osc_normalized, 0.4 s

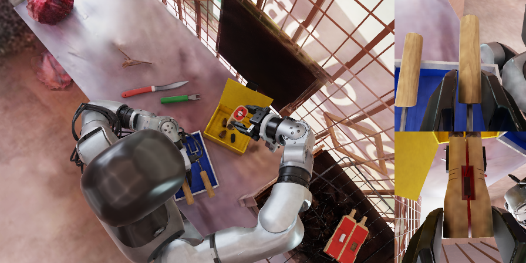R 308 27 182, -17 74 -65, -98 -21 0, 42. L 97 -12 62, -34 -82 -47, -94 35 6, 19. Camera 89 -77 867, 16 20 -97, 78 -63 0

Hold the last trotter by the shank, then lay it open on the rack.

[0.001, 0.000, 0.001, 0.000, 0.000, 0.000, 1.00, 0.002, 0.004, -0.075, 0.000, 0.000, 0.000, 1.00]
